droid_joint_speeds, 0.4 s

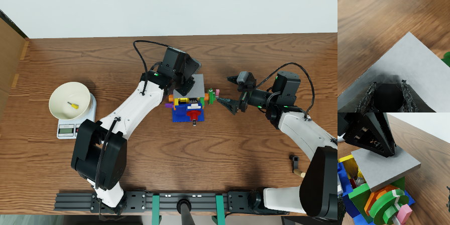R joints -6 94 47 9 -63 -34, 380 -143 173, 46 85 -28, 88 -48 -2, 92. L joints -28 110 84 -25 11 13, 438 -12 144, 46 -45 -77, -70 -72 0, 20. Camera 68 33 799, 34 4 -94, 0 -100 -4

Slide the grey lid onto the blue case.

[0.00, 0.00, 0.00, 0.00, 0.00, 0.00, 0.01, -0.04, -0.09, -0.12, 0.04, -0.02, -0.03, 1.00]
